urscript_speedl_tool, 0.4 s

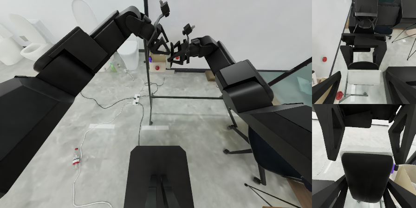R 69 266 436, -95 30 1, -1 -4 100, 54. L 53 221 435, 82 57 0, 0 0 -100, 81. Base. Camera 1337, 0 87 50, 100 0 0

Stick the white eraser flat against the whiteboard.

speedl(in_tool([-0.015, -0.003, 0.001, 0.00, 0.02, 0.03]), a=5) # right
rq_move(130) # right
speedl(in_tool([0.008, 0.006, -0.024, -0.04, 0.03, -0.01]), a=5) # left
rq_move(39) # left
set_base([0.000, 0.000, 0.000])
